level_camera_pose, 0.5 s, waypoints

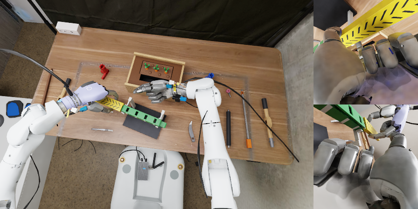R -84 660 234, -86 -18 -47, 33 -90 -27, 49, tips -68 -131 232, -64 -190 233, -30 -142 132, -10 -145 128, 10 -152 121. L -200 701 194, 25 96 -9, 36 -1 93, 37, tips -58 150 216, -58 200 218, -24 158 120, -4 160 116, 15 166 107. Camera 882, 0 96 27, 100 0 0
R479665308414482453533410473049t500500500i500500500m500500500r500500500l500500500 L450675299525596491536499593037t500500500i500500500m500500500r500500500l500500500

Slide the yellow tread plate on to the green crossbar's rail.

R479665308414482453533410473051 L454675297525596492537498593000
